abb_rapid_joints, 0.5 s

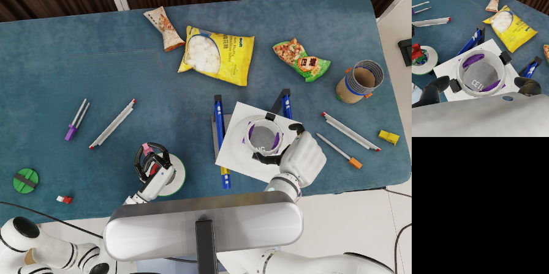R joints 153 -52 -11 -123 107 81 -7, 348 -181 340, 54 36 -77, 56 -83 0, 90, tips -2 78 138, -10 158 146, -18 69 92, -34 75 80, -50 77 69. L joints -51 -89 12 -106 79 88 136, 400 129 227, 93 32 -20, 32 -95 -1, 11, tips -3 101 112, 16 115 143, 21 69 88, 37 74 78, 53 78 69. Camera 199 -6 1119, 22 -3 -97, -11 -99 0
T_ROB_R: MoveAbsJ [152.8,-52.1,-11.4,-123.0,106.6,81.3,-7.0], vmax, fine, tool0;
T_ROB_R: g_MoveTo 89.9;
T_ROB_R: Set_thumb [-1.7,78.4,137.6];
T_ROB_R: Set_index [-10.5,157.8,145.8];
T_ROB_R: Set_middle [-17.9,69.4,92.4];
T_ROB_R: Set_ring [-34.4,74.8,80.5];
T_ROB_R: Set_little [-50.5,76.9,68.9];
T_ROB_L: MoveAbsJ [-51.4,-89.4,12.0,-106.1,78.9,88.3,136.0], vmax, fine, tool0;
T_ROB_L: g_MoveTo 11.5;
T_ROB_L: Set_thumb [-2.8,100.7,112.3];
T_ROB_L: Set_index [16.4,114.9,143.4];
T_ROB_L: Set_middle [20.5,68.8,87.7];
T_ROB_L: Set_ring [37.1,73.9,77.9];
T_ROB_L: Set_little [53.2,77.6,69.1];

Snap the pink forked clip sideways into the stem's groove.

T_ROB_R: g_MoveTo 95.7;
T_ROB_R: Set_thumb [-1.7,78.9,137.3];
T_ROB_R: Set_index [-10.6,157.2,146.0];
T_ROB_L: MoveAbsJ [-48.7,-97.5,13.8,-93.2,82.1,89.1,132.1], vmax, fine, tool0;
T_ROB_L: g_MoveTo 0.0;
T_ROB_L: Set_thumb [-2.7,100.6,112.5];
T_ROB_L: Set_index [16.4,114.8,143.4];
T_ROB_L: Set_middle [20.5,68.8,87.6];
